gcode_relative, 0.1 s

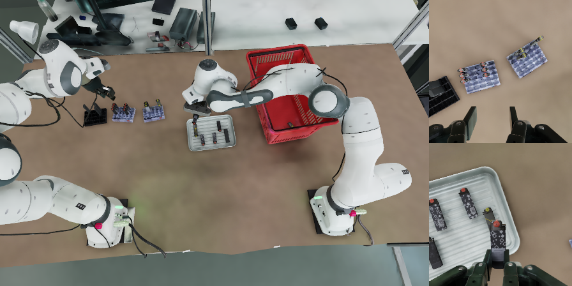R 452 93 113, -7 23 -97, 22 95 21, 19. L 490 490 258, 12 -13 -99, -36 -93 8, 46. Camera -175 15 1166, 41 -1 -91, -5 -100 -1

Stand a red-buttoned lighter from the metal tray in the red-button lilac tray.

T1 G91 G1 X-1.7 Y9.3 Z14.7 A3.0 B3.7 C-4.3 S0.3
T2 G91 G1 X-6.8 Y-24.7 Z4.7 A-1.0 B-1.8 C-3.8 S45.6
